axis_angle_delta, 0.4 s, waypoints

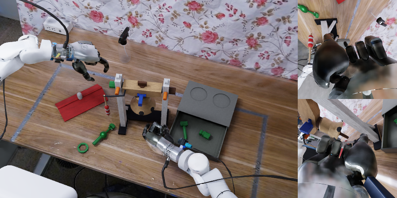R 536 -89 121, 90 24 -35, 25 -97 -4, 52, tips -3 -141 241, -3 -205 242, 9 -149 145, 31 -152 138, 49 -153 126. L 598 183 270, 1 -24 -97, 86 -50 14, 49, tips -37 142 228, -36 202 226, -17 159 128, 3 162 122, 21 171 111. Camera -113 -283 1311, 53 19 -83, 33 -94 0

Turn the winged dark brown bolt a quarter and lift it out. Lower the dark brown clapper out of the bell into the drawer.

right position: 0.4 5.3 1.3; rotation: 0.29 -0.88 0.37 29.4; gripper: 5.5; thumb: 0.0 -0.1 0.0; index: 0.0 0.1 0.0
left position: -0.5 -10.2 11.2; rotation: 0.52 -0.37 -0.77 28.2; gripper: 5.2; thumb: 0.0 0.0 0.0; index: 0.0 0.0 0.0
